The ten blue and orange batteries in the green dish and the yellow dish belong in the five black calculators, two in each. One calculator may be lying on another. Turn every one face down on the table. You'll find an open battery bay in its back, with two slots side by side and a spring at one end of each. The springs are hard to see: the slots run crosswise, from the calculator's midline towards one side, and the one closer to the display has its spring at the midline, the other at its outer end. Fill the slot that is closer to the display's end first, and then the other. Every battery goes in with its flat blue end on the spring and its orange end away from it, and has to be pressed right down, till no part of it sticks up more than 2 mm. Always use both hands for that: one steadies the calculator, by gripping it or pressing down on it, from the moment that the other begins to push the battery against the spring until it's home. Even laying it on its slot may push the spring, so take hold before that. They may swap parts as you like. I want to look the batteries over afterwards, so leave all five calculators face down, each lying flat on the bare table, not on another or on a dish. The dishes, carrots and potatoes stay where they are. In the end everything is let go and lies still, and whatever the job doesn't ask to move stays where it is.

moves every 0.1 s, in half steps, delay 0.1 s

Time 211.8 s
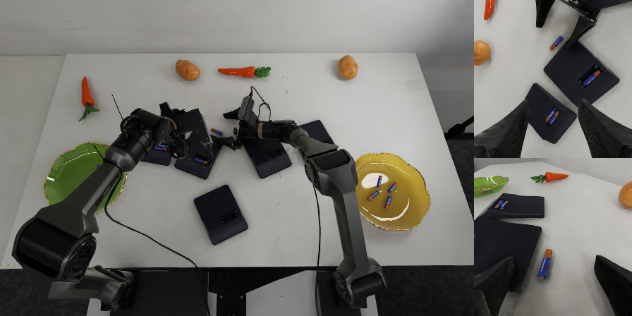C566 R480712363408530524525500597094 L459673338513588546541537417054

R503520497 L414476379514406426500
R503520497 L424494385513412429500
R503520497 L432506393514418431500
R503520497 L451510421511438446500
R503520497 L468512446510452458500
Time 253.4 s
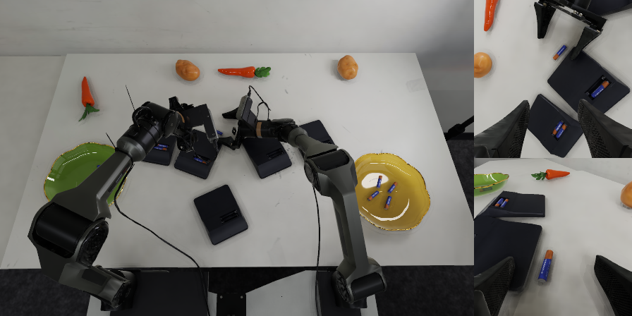C566 R479712363408532523524499597094 L467679348513589543522539411055

R501526496 L580606556487582555500
R499526496 L571604544488576550500
R499526496 L550582527491558537500
R501526496 L535560516493542529500
R501524496 L516530504494524518500
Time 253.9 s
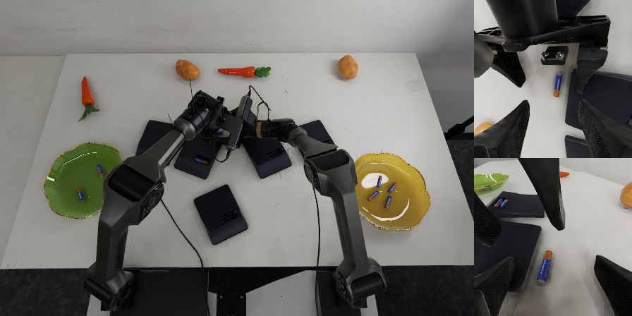C566 R479712363408532523525499597094 L482701357504595531466531411055

R501522496 L506510500497514511500
R503522495 L501502496498508507500
R503520497 L499500496498504507500
R503520497 L499500494498504507500
R503520497 L499500494498504507500
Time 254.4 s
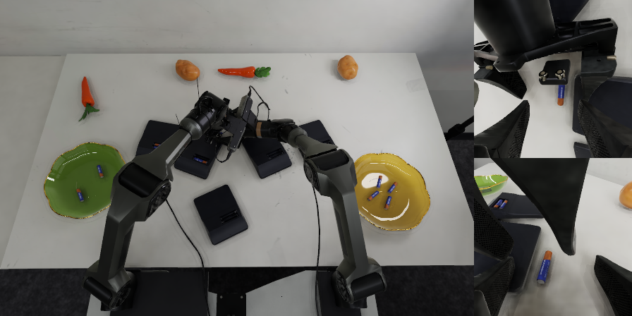C566 R479712363408531524525500597094 L483703359502595530459529413055

R501518498 L499502494499504504500
R503518497
R503518497
R503518497
R501516498
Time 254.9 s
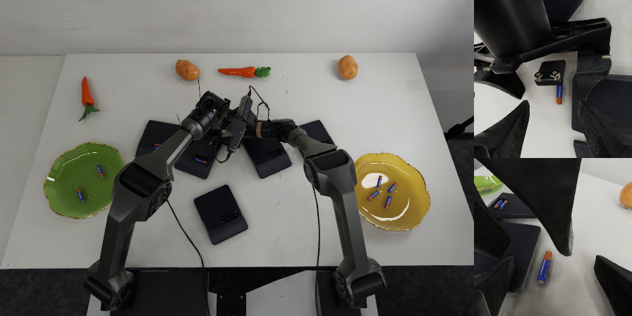C566 R479712363408531524525500597094 L483703358501595530457527414055

R501516496 L490492494498496500500
R503516495 L483484490498492499500
R501516496 L452470475495476495500
R501516496 L424460461492462492500
R503516495 L389460445489442488500
R501516496 L366468435488428484500
R501516496 L358478426489418482500
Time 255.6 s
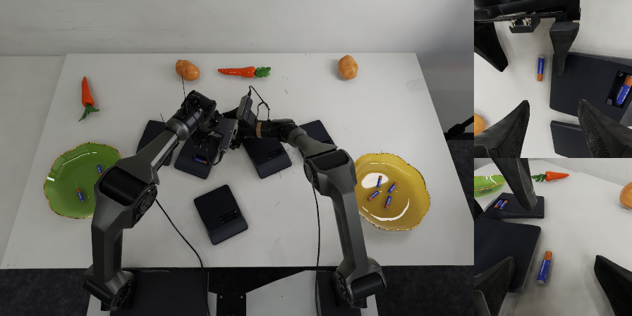C566 R479712363408531524525500597094 L471698351497597525475524406055

R503516495 L357486424491414480500
R501516496 L360490426495410479500
R501516496 L361494430497406478500
R503516495 L361498430501402479500
R503516495 L361500430501398481500
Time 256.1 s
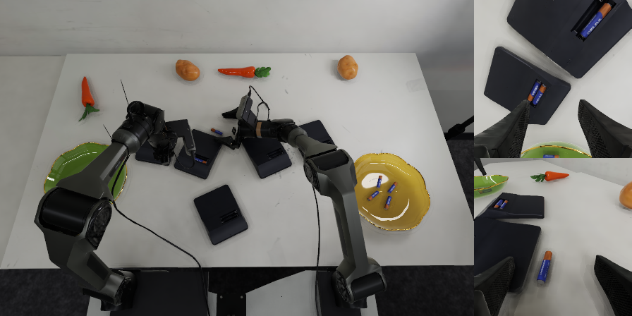C566 R479712363408531524525500597094 L440695336494599514534516407055

R501516496 L361504430504394483500
R501516496 L361508432506390482500
R501516496 L361512432508386482500
R503516495 L361514432508384484500
R503516495 L361516430509382485500
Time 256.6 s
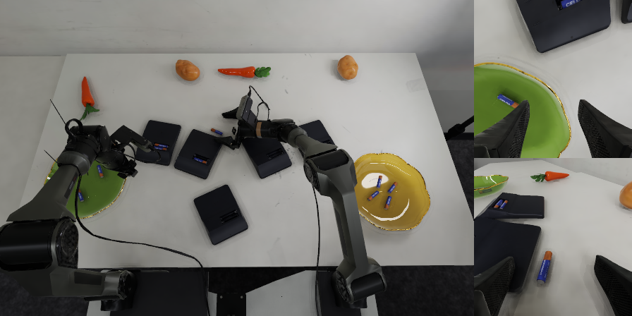C566 R479712363408531524525500597094 L409696322494599510588510454055

R501516496 L363520429511378485500
R501516496 L372522435511384487500
R503516495 L382522441509392487500
R501516496 L409516457508418492500
R501516496 L434516469507438494500
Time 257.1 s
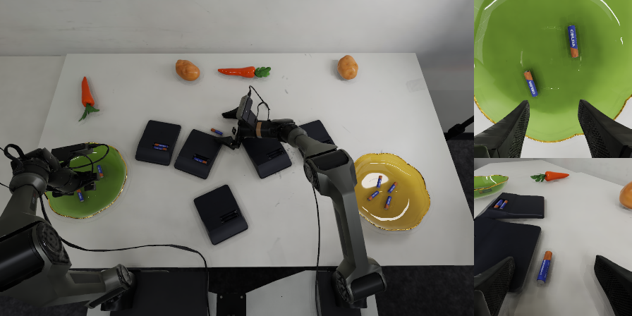C566 R479712363408531524525500597094 L378700306494599509594502535055

R501516496 L466512486505464497500
R501516496 L484510496503480497500
R503516495 L495506503503490497500
R501516496 L497506505503492497500
R501516496 L497504505504494499500
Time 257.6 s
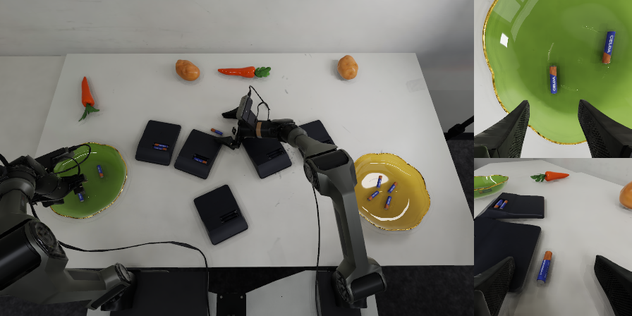C566 R479712363408531524525500597094 L374701304494599509588501547055

R503516495 L497502505504494499500
R503516495 L497502503
R501516496
R501516496
R503516495
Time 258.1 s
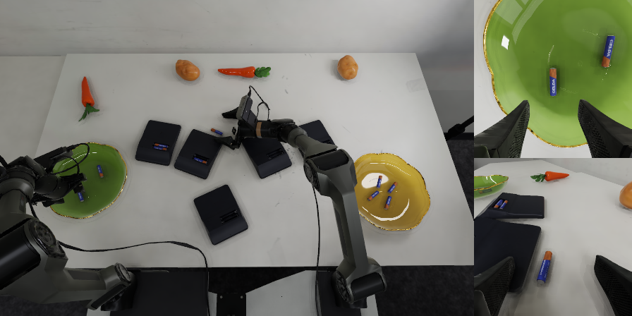C566 R479712363408531524525500597094 L374701305494599511587500549055

R501516496
R501516496 L500508500500500500493
R501516496 L500514500500500502493
R501516496 L498528500502498501479
R501516496 L499536502505498503483
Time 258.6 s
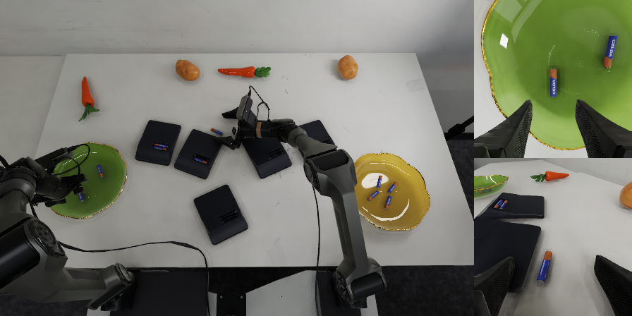C566 R479712363408531524525500597094 L374703304494599511587500549044

R501516496 L499544502505498503483
R503516495 L497544503505500503491
R501516496 L497542503503500503495
R501516496 L497538503
R501516496 L499526502
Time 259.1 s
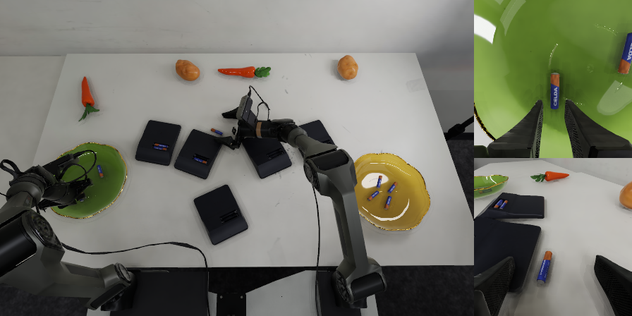C566 R479712363408531524525500597094 L373712304493599513586500551023

R501516496 L499516502
R503516495 L500506502
R503516495
R501516496 L500502502500502500491
R501516496 L500502502500502500491
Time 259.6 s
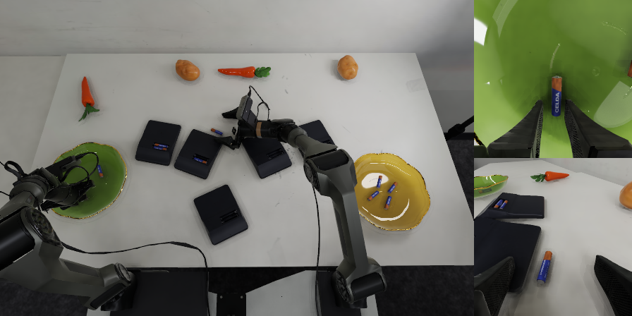C566 R479712363408531524525500597094 L373714304492599513586500551021

R503516495 L500502500500502500495
R501516496
R501516496
R503516495
R501516496 L502502500500502500486
R501516496 L502502500500502500486
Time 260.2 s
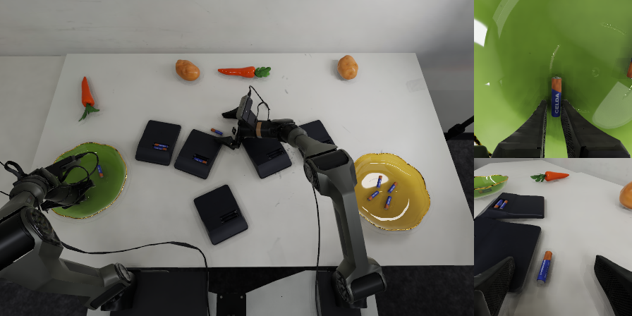C566 R479712363408531524525500597094 L373714305492599514586500551012

R503516495 L502502500500502500492
R501516496 L500502498500500500492
R501516496 L500502498500500498492
R501516496
R501516496
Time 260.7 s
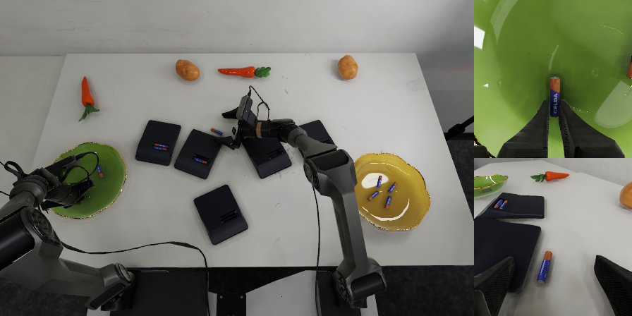C566 R479712363408531524525500597094 L373714305492599514586500551009

R503516495
R501516496
R501516496
R503516495
R501516496
R501516496
R501516496 L502490500
R501516496 L500478500
R503516495 L512454505
R501516496 L519432512502496500492
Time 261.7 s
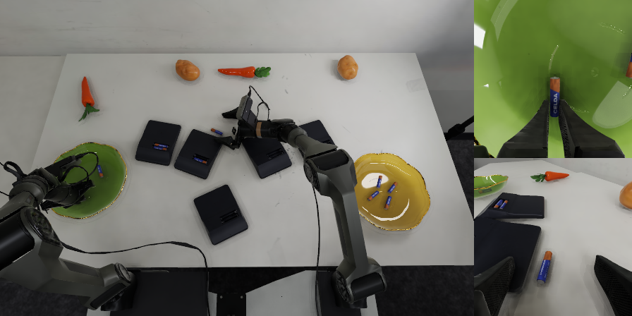C566 R479712363408531524525500597094 L373714305493599514586499551009

R501516496 L549418525505490497492
R503516495 L576414539509486494492
R501516496 L613426548509480487492
R501516496 L635436555508478482492
R501516496 L650446557505474478492
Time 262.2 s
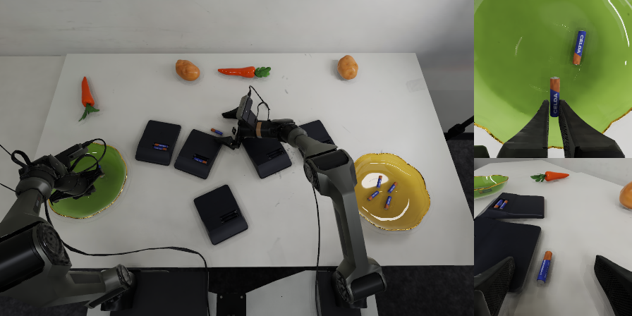C566 R479712363408531524525500597094 L388703310498599514582493556009

R503516495 L655450558502474477492
R501516496 L658454555500472475492
R501516496 L660458555496470476492
R503516495 L662466552492468475492
R501516496 L662470552488468476492
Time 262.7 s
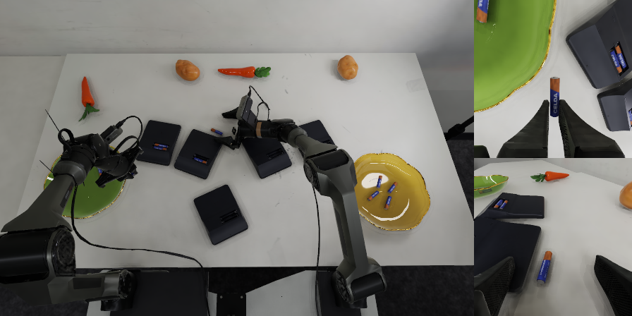C566 R479712363408531524525500597094 L419697321511598514570482569009

R501516496 L661474550484466477492
R501516496 L663478550482464478492
R501516496 L663484548479460481492
R501516496 L664488547477458481492
R503516495 L647498542478460485492
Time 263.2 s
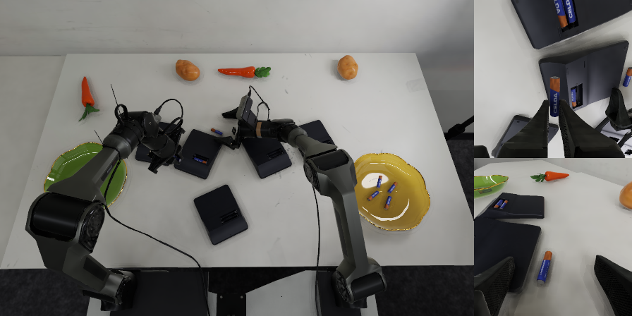C566 R479712363408531524525500597094 L452698331523597505549484586009

R501516496 L629504538478464487492
R501516496 L585510528483472490492
R501516496 L550512520488480493492
R503516495 L517504512495488495492
R501516496 L502496510500494498492
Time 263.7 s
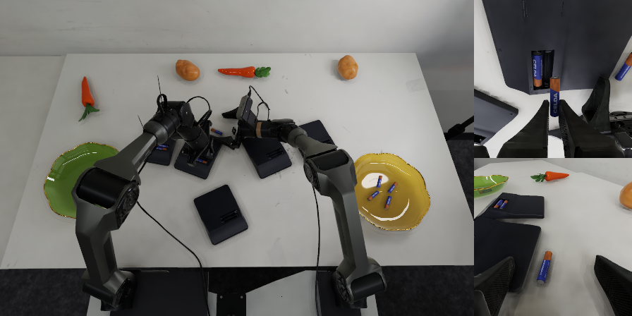C566 R479712363408531524525500597094 L471704336529596497530494595009

R501516496 L498486509
R501516496 L500482508
R501516496 L500480508
R501516496 L500480508
R503516495 L500480506
R503516495 L502482508
R501516496 L501484506
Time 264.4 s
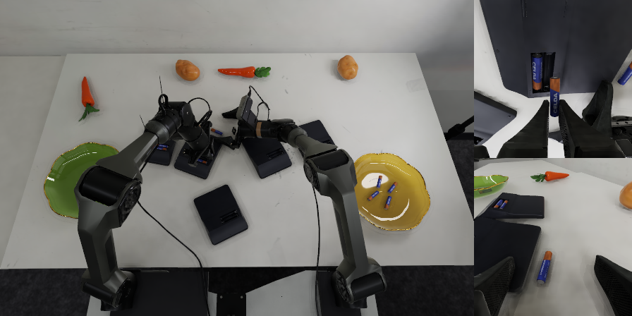C566 R479712363408531524525500597094 L471706337529596496529495596009

R501516496 L501486504
R501516496 L500490502
R501516496 L500496500
R501516496
R501516496
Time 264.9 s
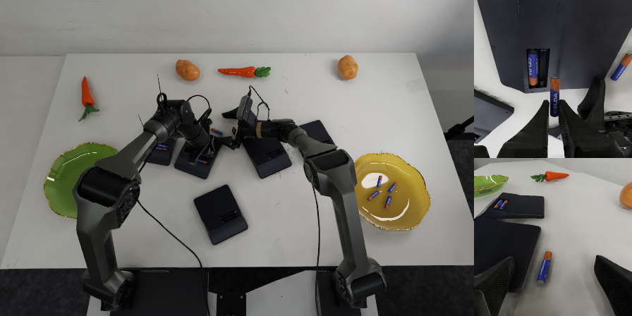C566 R479712363408531524525500597094 L471703338530595498528493596009

R503516495
R501516496 L493506496500498500492
R501516496 L484510496500496498492
R503516495 L476520496500492498492
R503516495 L474530494500492498492
R501516496 L481532497501494498492
R501516496 L487532497
R501516496 L494524500
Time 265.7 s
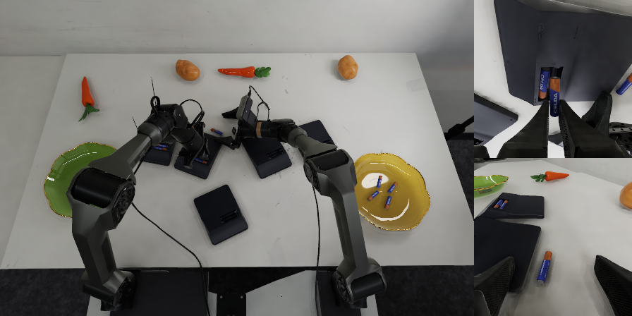C566 R479712363408531524525500597094 L467706336530595498523495597009

R501516496 L497522497
R503516495 L491518496
R503516495 L487516497
R503516495 L482514500
R501516496 L480514501
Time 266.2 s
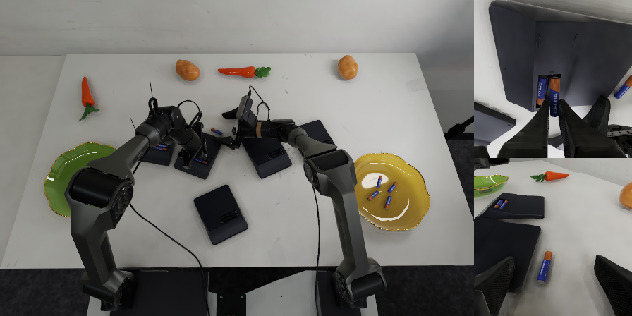C566 R479712363408531524525500597094 L466708337531595500522493597009

R501516496 L484514500
R501514496 L487514499
R501514496 L487514499
R501514496 L489514499
R501514496 L489514499499502502514
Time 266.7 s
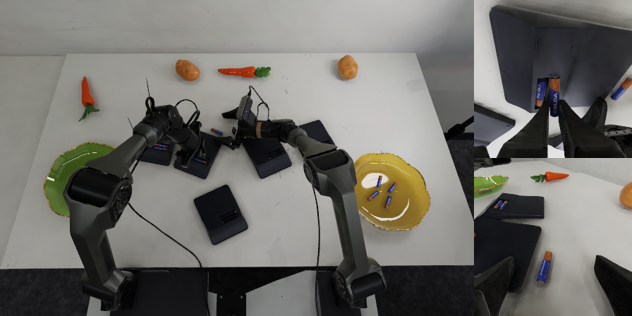C566 R479712363408531524525500597094 L465708338532595500522492597009

R503514495 L489514499499500502506
R503514495 L491514498
R503514495 L499508496
R503514495 L505502497
R503514495 L506502499
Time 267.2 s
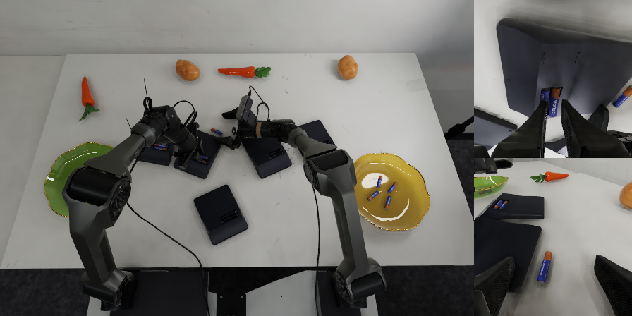C566 R479712363408531524525500597094 L462709337531595499522493597015

R501514496 L504502499
R503514495 L503490497
R503514495 L503478497
R503514495 L503468497
R503514495 L504458499
R503514495 L504460501
R501514496 L505466503
R501514496 L505474503
R503514495 L505478505
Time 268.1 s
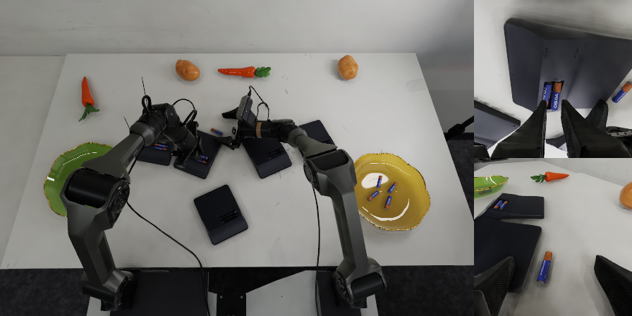C566 R479712363408531524525500597094 L462706337530595499523494597015

R503514495 L505478505
R501514496 L505480505
R503514495 L505482503
R503514495 L502490501
R503514495 L502496500
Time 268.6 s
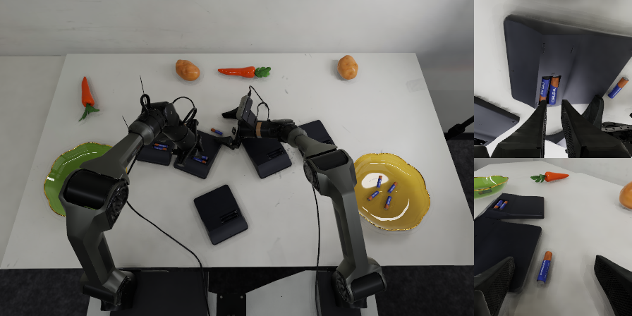C566 R479712363408531524525500597094 L462704337531595500522493597015

R503514495
R503514495
R501514496
R503514495 L502504501502504508495
R503514495 L507506502506510517495
R503514495 L511514501512516532494
R503514495 L511522501516522546500
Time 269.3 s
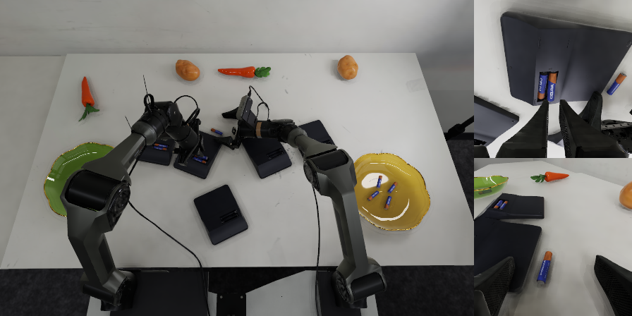C566 R479712363408531524525500597094 L464703337527596501526492596009

R503514495 L509530502513520544493
R503514495 L503534503511516536500
R503514495 L492538502505508521500
R501514496 L488542501503502512500
R503514495 L485544500
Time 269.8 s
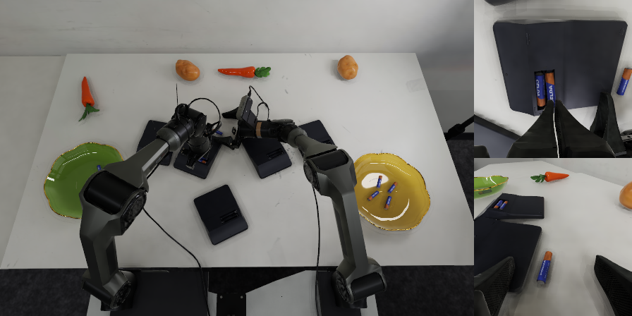C566 R479712363408531524525500597094 L466706337504600507539492592000

R503514495 L484550496
R503514495 L486546495
R503514495 L486544493
R503514495 L488536495
R501514496 L488534495
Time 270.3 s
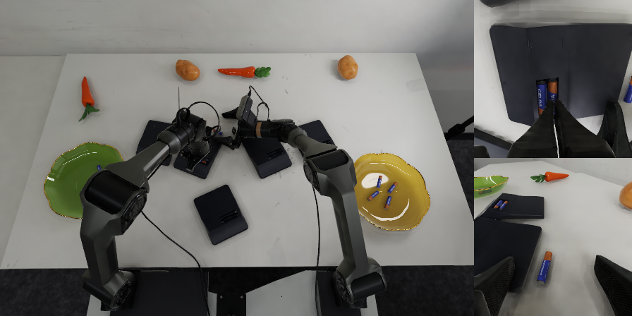C566 R479712363408531524525500597094 L465710337503600509539491592000

R501514496 L490534494
R503514495 L490534494
R503514495 L488534495
R503514495 L488534495
R503514495 L488534495
R501514496 L488534495
R501510496 L490528494
R501506496 L493522496
R503490495 L496508499
R505474497 L499492502
R510456481497498497500 L503474514497500503514
R515438463499496494500 L507458521501500504509
R517434428498490492500 L518462549511502510526
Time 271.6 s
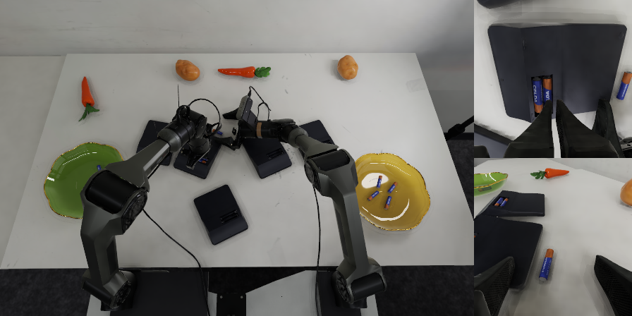C566 R480712361409534523524500597094 L466706339504600509539490592007

R516432401500486492500 L529472573520502514519
R516438374502482491500 L541492597531502517529
R515450356502480491500 L546506608538502519520
R515458356502480491500 L539512589533502516517
R516462366502480493500 L530514569526500512508
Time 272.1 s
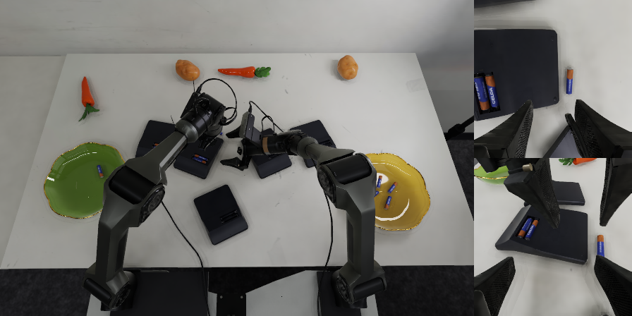C566 R485708334412546510512502599094 L474701357494596529542476587051

R513462402503486497500 L515510542514500507500
R510464432504490499500 L506508523509500502500
R502464468503496503500 L501508512
R499464488503500505500 L500508508
R496464501503502505500 L501508506
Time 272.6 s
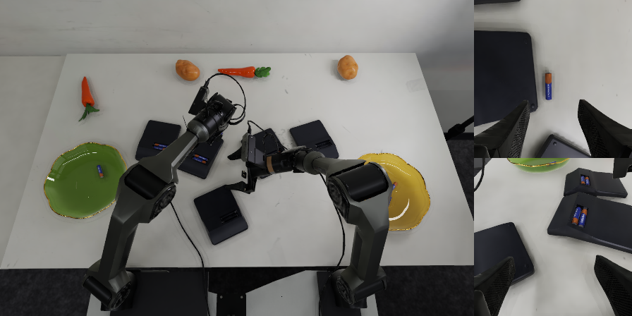C566 R488708320413549503504501600094 L476701361491594534543472586054

R495464503503502505500 L500508506
R495464505504502507500 L499508504
R495464505502502508500 L499508502
R495470503501502506500 L498508500
R494478501 L498506499
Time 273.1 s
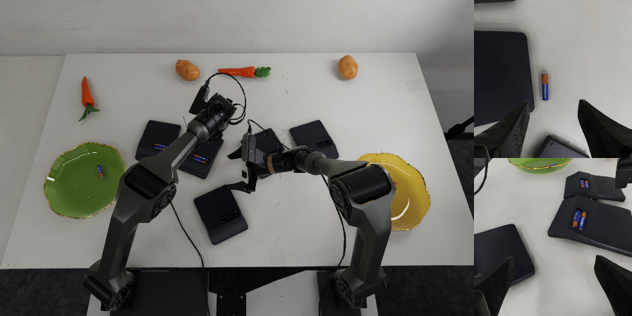C566 R488706320413549504504499600094 L477701362492593536543471585054

R496486501 L498506499
R498492499
R498496499
hold
hold
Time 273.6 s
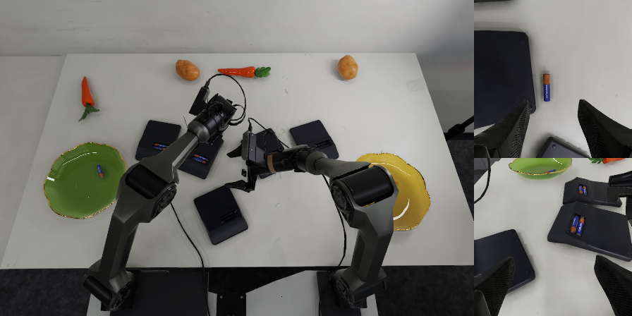C566 R488703320412548504505499600094 L477702362492593535543472586054

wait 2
L500504500496502499494
L500508500493502496494
L504518501486504487481
L505522503483504480484
L507526504480506476479
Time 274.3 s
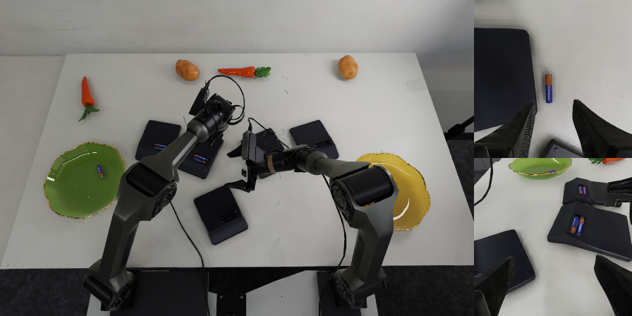C566 R488703320412547505505499600094 L476706362496595530543474587034

L509526504480506476486
L511528501483506482490
L508530500488504486500
L508528498494504493500
L508524498
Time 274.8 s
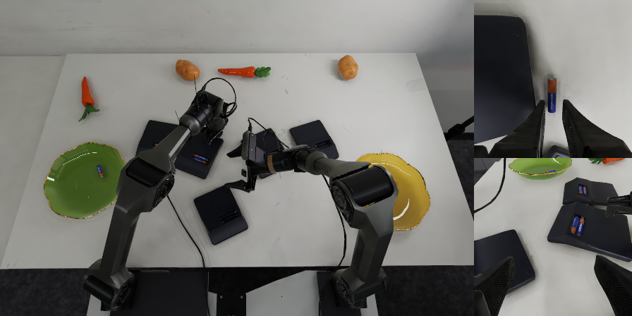C566 R488703320412547504505499600094 L477713363506598521542478588018

L506518499
L506514499
L506508499
L506508499
L505508497
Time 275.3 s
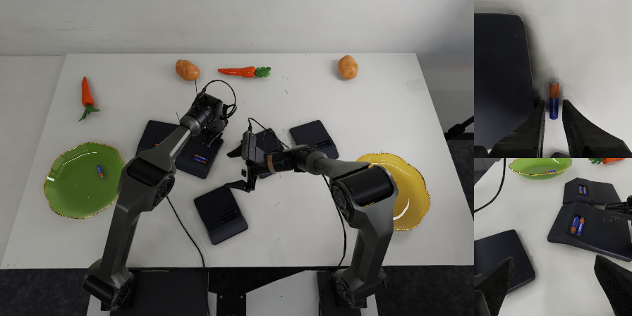C566 R488703320412547504505499600094 L477715364507598521542478588018

L505508497
L505508497
L505508497
L505506497
L503506497
L501506498
L501506498498500499482
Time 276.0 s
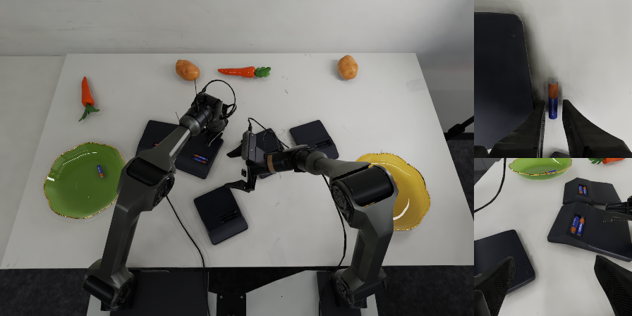C566 R488703320412547504505499600094 L477715364508597521542478588018

L501506498498500500482
L500504498498500500491
L500504498498500500491
L500504498498500500492
L500504498
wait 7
L499496496
L499490496
L496472491502502500491
L492454485506504499491
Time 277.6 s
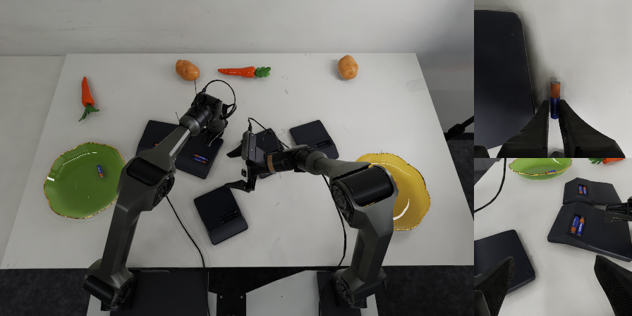C566 R488703320412547504505499600094 L477715364508597521542478588010

L471434468509522504491
L455414460514538507491
L426412444514572515491
L402420430512594522491
L387442413507612527491
